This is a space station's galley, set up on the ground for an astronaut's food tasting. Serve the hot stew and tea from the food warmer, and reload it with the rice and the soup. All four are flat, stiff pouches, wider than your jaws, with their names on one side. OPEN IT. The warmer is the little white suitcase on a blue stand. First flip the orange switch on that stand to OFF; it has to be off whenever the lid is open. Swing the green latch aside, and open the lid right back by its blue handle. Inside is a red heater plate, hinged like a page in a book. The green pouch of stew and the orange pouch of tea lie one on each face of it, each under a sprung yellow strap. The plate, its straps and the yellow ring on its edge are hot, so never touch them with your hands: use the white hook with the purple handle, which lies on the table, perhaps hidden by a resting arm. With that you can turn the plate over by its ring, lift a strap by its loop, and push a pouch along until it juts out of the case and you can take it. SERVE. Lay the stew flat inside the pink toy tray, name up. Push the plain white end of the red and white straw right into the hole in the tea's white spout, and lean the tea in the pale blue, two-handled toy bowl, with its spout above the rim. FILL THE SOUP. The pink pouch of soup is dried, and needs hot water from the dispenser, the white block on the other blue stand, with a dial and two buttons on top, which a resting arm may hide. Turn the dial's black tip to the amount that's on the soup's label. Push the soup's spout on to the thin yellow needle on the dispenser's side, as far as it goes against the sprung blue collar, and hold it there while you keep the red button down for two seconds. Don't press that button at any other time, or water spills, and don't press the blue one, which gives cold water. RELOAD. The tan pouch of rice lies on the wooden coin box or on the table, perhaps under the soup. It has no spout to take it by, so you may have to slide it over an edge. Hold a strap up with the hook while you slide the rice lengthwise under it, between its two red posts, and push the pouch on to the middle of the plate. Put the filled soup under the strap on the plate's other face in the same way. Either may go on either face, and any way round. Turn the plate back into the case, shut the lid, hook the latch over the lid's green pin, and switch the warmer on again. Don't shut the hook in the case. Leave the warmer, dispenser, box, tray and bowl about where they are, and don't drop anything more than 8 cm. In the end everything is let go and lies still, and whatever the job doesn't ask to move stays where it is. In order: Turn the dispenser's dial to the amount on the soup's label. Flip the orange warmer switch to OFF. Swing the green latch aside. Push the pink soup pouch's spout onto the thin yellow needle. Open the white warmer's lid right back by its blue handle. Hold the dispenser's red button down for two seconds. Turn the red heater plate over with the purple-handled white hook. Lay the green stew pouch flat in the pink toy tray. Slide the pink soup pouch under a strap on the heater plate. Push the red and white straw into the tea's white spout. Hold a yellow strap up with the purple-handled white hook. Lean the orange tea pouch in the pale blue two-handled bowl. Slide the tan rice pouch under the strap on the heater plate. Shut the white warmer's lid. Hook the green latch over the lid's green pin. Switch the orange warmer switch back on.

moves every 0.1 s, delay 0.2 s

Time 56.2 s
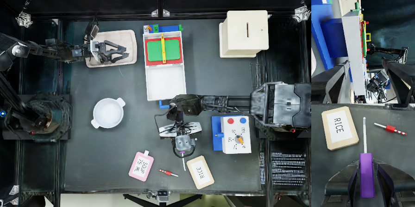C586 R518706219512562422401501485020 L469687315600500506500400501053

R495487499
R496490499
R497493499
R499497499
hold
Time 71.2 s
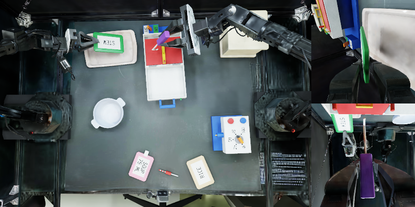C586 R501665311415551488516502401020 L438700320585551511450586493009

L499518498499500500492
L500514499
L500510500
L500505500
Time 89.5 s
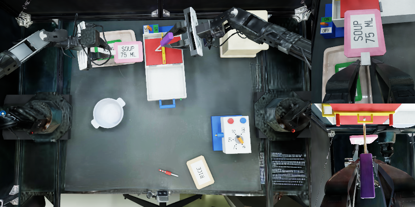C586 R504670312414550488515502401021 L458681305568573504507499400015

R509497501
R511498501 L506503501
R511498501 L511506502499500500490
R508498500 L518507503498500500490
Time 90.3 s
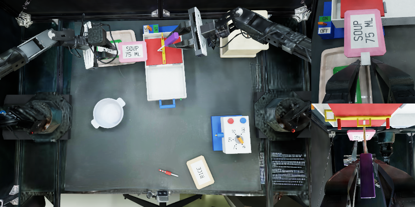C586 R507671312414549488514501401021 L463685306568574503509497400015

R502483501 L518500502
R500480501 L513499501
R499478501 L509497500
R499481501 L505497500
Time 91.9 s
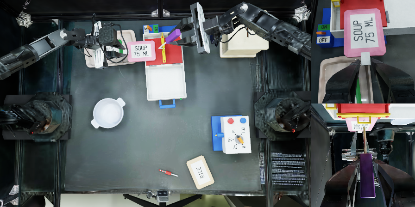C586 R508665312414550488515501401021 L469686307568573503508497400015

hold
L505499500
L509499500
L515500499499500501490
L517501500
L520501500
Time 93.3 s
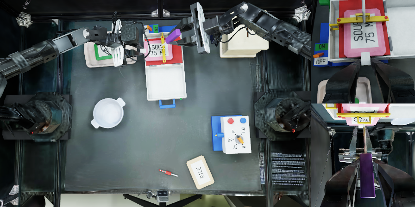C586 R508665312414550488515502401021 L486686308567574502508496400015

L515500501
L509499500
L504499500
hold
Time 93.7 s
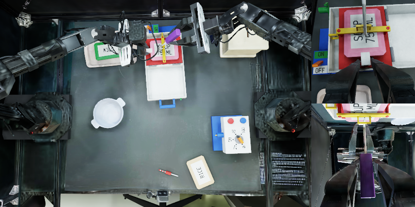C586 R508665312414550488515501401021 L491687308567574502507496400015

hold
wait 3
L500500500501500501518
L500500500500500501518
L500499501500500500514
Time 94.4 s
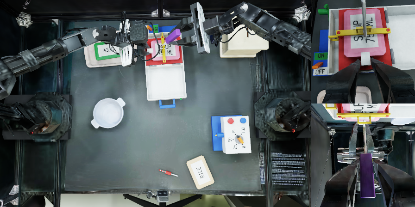C586 R508665312414550488515501401021 L492687308567574502508496400016

hold
hold
hold
hold
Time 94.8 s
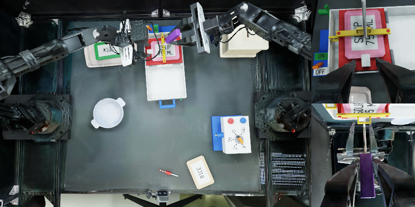C586 R508665312414550488515501401020 L492686308567574502508496400031

L497498500
L495495499
R500504501 L483489499
R500506501500500499490 L472482500
R499509501499500498490 L460479501
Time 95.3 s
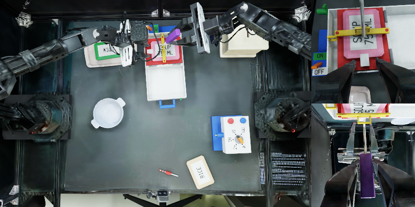C586 R508665312414550488515501401020 L492686307567575501507496400031

R499513502498500498490 L453479500
R500512501 L460484500
R500512502 L468489499
R500511501 L481496499
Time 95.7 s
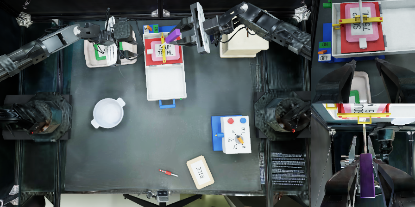C586 R508665312414550488514501401020 L480679307567574502507496400031

R500512501 L490499499
R498511501 L494501499
R496511501 L495501499
R491507500500498499490 L495501500
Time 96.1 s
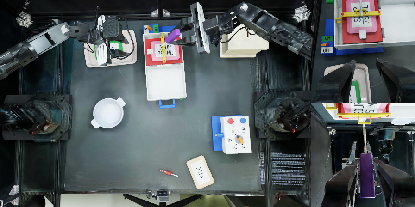C586 R508665312414550488514501401020 L475677306567574502507496400031

R488505500 L496501500
R484502500501496498490 L496501501
R482500503501495497490 L498501501
R484501513502496491490
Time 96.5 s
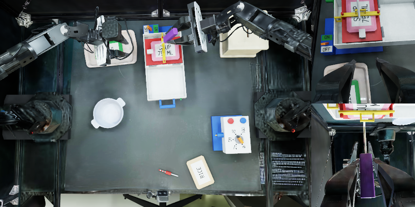C586 R506665313414550488515502401020 L474677306567574502507496400031

R487501522502497485490
R491505528503500482490
R494510529503501481490
R496513521503501485490
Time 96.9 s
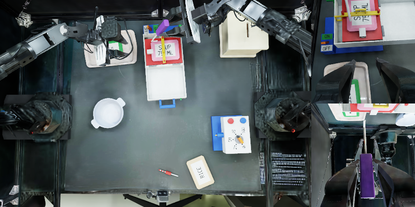C586 R500662319420558487517501401020 L474677306567574502507496400031

R497513512503500490490
R498511505502500494490
R499510501501500496490
R499509499
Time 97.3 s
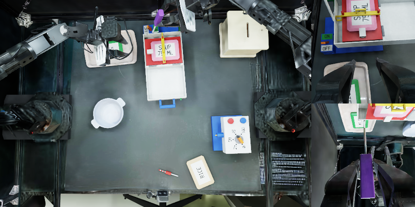C586 R498662326428569490515502401020 L474677306567574502507496400031

R499509499
R499508499
R499508499
R499506500
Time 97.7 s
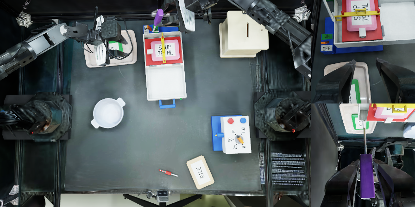C586 R498663327429570491515502401020 L474677306567574502507496400031

R499504500
R500502500
hold
hold
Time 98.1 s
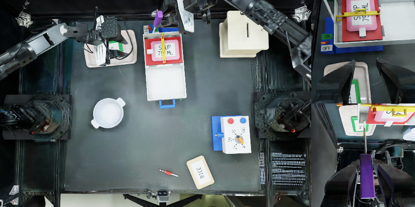C586 R498665326430571491516502401020 L474677306567574502507496400031

hold
R502506499
R504512500499501501490
R504517499
R506519499
R505517500
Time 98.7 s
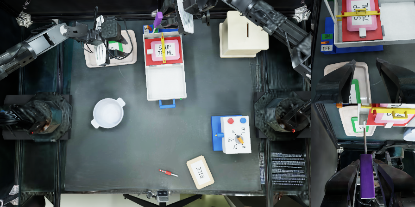C586 R498667326430571491515502401020 L474677306567574502507496400031

R505515501
R504511501
R504508501
R504506501
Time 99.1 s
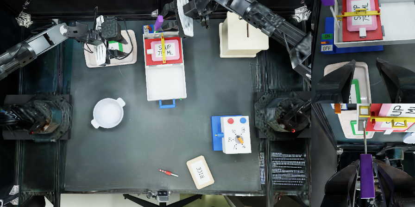C586 R498671326429570491515502401020 L473677306567574502507496400031

R504505501
R504505501
R504503502
R503502502
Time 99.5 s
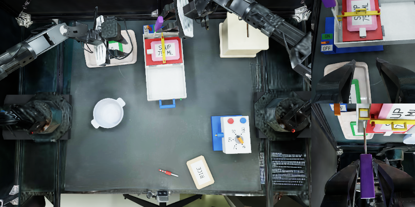C586 R499672325429570491515502401020 L473677306567574502507496400031

R502501501
hold
hold
hold
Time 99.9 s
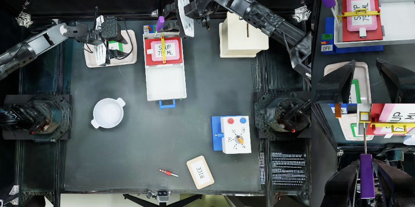C586 R499672326430571491515502401020 L473677306567574502507496400031

hold
R503500500 L498500492501501502500
R506500501 L497499485501502503500
R508498501 L496499467501505505500
R510496502 L495499452501507508500
R510494501 L493499437501509511500
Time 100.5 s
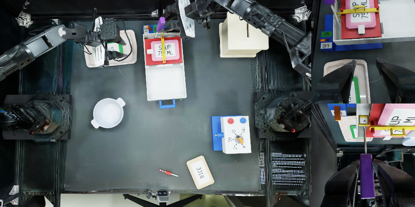C586 R500674326430571490515501401020 L472677304565576503507497400031

R511494502 L490499429502510512500
R508494502 L489500426503511513500
R506495502 L487501426503512513500
R504493501 L486502428503512514500
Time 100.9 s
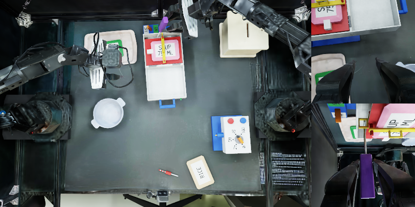C586 R503673326430570490515501401020 L469677283555583498500498400031

R503490500 L486501429503511514500
R502482498 L486502430503511514500
R501474497 L487501431503512513500
R500463495 L490498438503511511500
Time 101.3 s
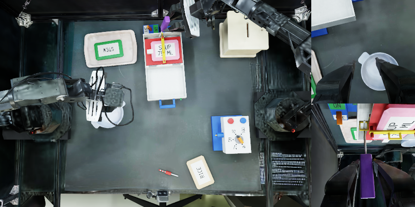C586 R504673326430571490515500401020 L464677257540591494490498401031

R499456492 L493497444503509510500
R498451485502500502490 L496498459503507507500
R498449480503499502490 L498499470502505505500
R498450473503498503490 L501500485502503503500
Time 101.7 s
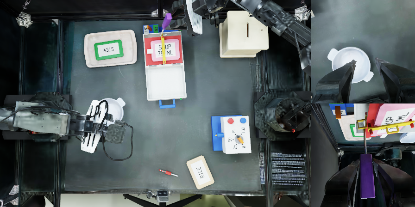C586 R505666325431572490514499401020 L459677235526596492479497402031

R498454468502498502490 L503500492
R498459463502499502490 L504500496
R498464460502499502490 L504500497
R498471456 L504500497
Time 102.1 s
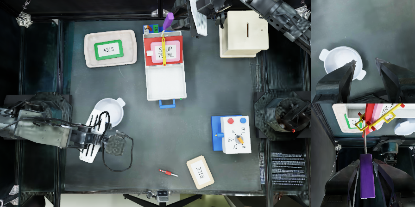C586 R506653318431572491514500401020 L458677230523597492477498403031

R499477453 L504500497
R499484452 L503500498
R499490451 L502500498
R499498451
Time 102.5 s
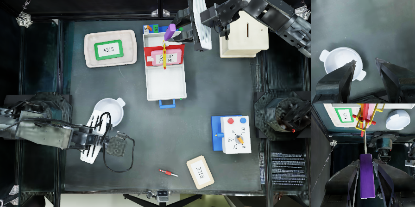C586 R506646305430571492513502401020 L458677230522597493476498403031

R499503452
R499511454
R499516456
R500522460
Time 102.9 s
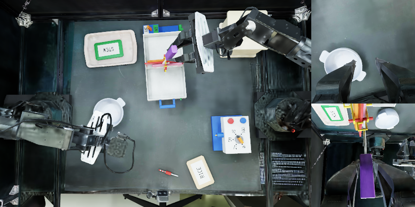C586 R507646290430571492514502401020 L459677230522597493476498403031

R500525463
R500529469500499499490
R499530472
R500530479
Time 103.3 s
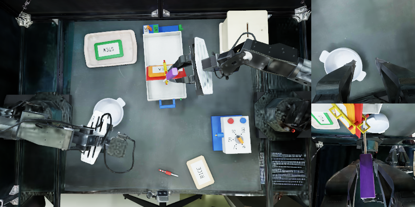C586 R508653278430570491514502401020 L459677230522597493476498403031

R499528483
R499525488
R499524490
R499524492
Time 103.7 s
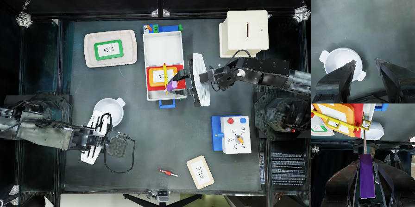C586 R508663272430571491514502401020 L459677230522597493476498403031

R498522494
R499518495
R499514495
R498509496
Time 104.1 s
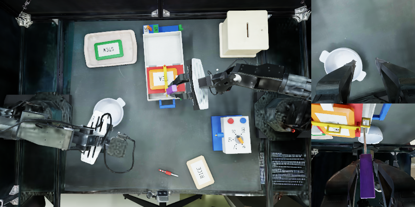C586 R508669270429570492514503401020 L459677230522597493476498403031

R498506496
R499505496
R499505496
R498504496
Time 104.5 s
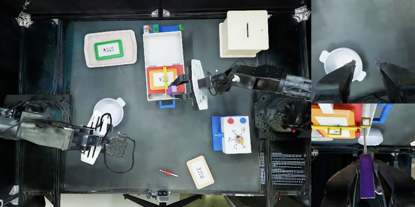C586 R508671270429570492514502401020 L459677230522597493476498403031

R498504496
R499504497
R499502498
hold
hold
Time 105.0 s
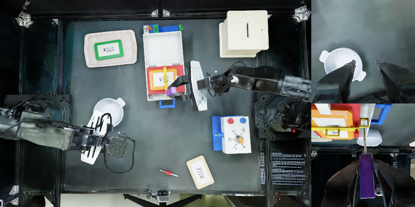C586 R508672269430571491515502401020 L459677230522597493476498403031

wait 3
R499499501 L496501498499505501509
R498497501 L492502495499511502509
R494497501 L483506490498522504505
R490496500499499501490 L476509486498531506500
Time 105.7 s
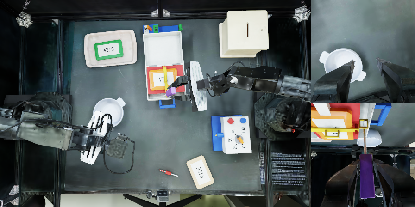C586 R508672269430571491515502401020 L458677229522597492472498404037

R488496500 L468512481495539507500
R486495499 L463514478493544508500
R486497500501499502490 L461514477490546508500
R486497499 L460515476488546507500
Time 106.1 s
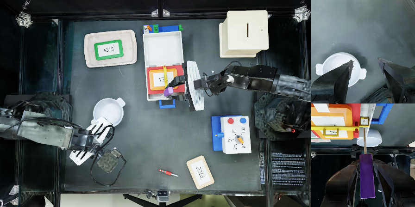C586 R505673269431571490516501401020 L449680223511598482434493425040

R491496500 L460515475485545506500
R495495500 L459516475483544507500
R497490501500499502490 L458515475479542507500
R498485500501499503490 L458515475476541506500
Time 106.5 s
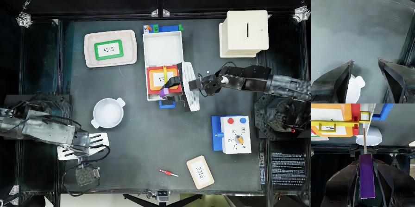C586 R502673268430571490517502401020 L435683217492594467404484478040

R497482497497502504490 L458514475472538506500
R495477492493505504490 L458513476470536507500
R488483481482511501490 L461512478471529507500
R481491471473515498490 L464510480472524508500
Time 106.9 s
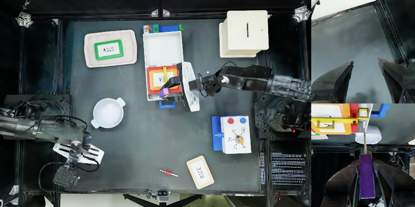C586 R502671268429570489516500401020 L422687211467582453408485537040

R475506462464520493490 L471507486478516507500
R472516458459522489490 L477504490484510507500
R471521456457524486490 L484501494491505506500
R470520456457525485490 L488500497496501505500
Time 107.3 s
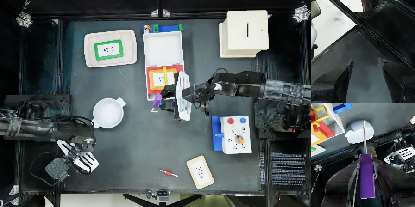C586 R495671258430569480492464407020 L413691206449565443425498566040

R469520456458526483490 L491499499498500504500
R469520456458526482490 L492499500499500503500
R469519455458526481490 L491499500499500503500
R469519456459527480490 L491499500499500503500
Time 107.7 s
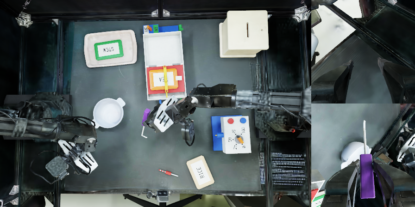C586 R485680243436569466454430445020 L412691206447561442426500568040

R469518455459527478490 L494499500
R469517454460527477490 L496499500
R469516455460527476490 L498499500
R469516455461527476490
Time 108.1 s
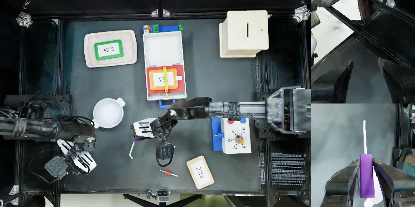C586 R474691229441566453424435504020 L410691206445559441426499568040

R470517457463524478490
R472517459466522479490
R477518470474516485490
R482519479481512490490
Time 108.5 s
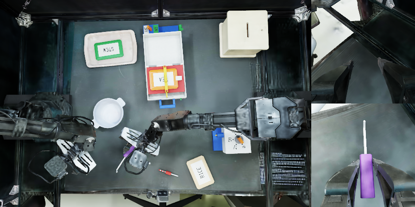C586 R465702214445561444419475553020 L410691206445559441426499568040

R489516488489506496490
R492513495494503499490
R494505498497501501490
R496502499
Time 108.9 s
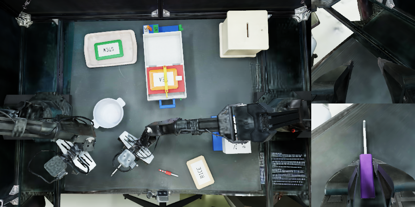C586 R461714208445558439425498566020 L410691206445559441426499568040

R498503499
R500504500
R501504500
R501503500
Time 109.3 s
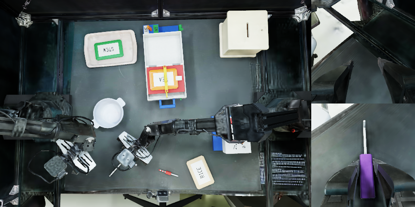C586 R459715207444556438425499567020 L410691206445559441426499568040

R502503500
R502503500
R502503500
R502503500
R502503500
R502503500
R502503500
R502503500
R502503500
R502503500
R502503500
R501501500500500500519
R500499500500500500519
R500498500500500500514
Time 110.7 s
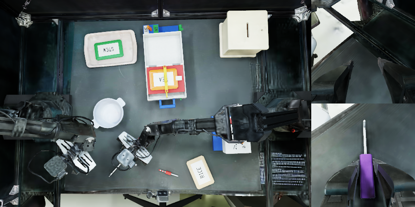C586 R459715207444555438425499567022 L410691206445559441426499568040

R502498498
R502494497
R502490497
R504480497501499501500
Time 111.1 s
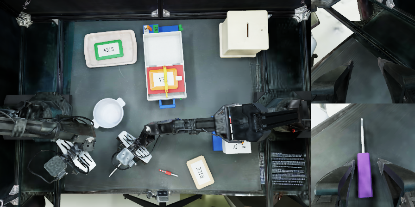C586 R459716208443555439426498567037 L410691206445559441426499568040

R506468498502499502500
R511458499506499507493
R514448501510500513493
R519449501518499519500
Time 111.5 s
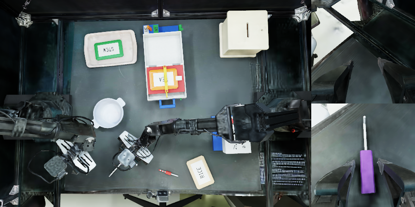C586 R461714208444558441426497567036 L410691206445559441426499568040

R523456500523499521500
R525465499528498520500
R526471500531498518500
R526475500534497514500
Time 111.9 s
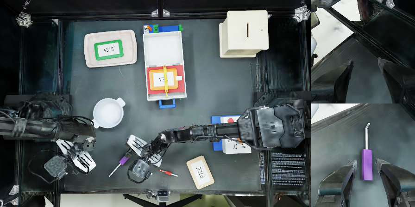C586 R468704209434559454427464558031 L410691206445559441426499568040

R527478501534496509500
R524480500531495507500
R517484500522495502500
R518485500523494499500
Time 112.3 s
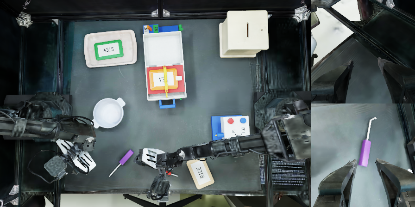C586 R478699208427564476432433529031 L410691206445559441426499568040

R523487498526491493500
R528488493527488489500
R526488487524484486500
R524487487522481485500
